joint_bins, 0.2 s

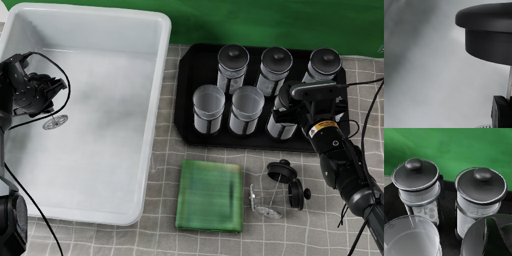R joints 14 96 -63 -2 -6 4, 489 -161 205, 88 24 -40, 25 -97 -2, 26. L joints 14 112 -97 -8 65 -17, 444 382 129, 26 -5 -96, 52 -83 19, 4. Camera 14 21 1014, 42 3 -91, 8 -100 0

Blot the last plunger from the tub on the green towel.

128 130 130 129 124 127 0 128 128 128 128 128 128 0
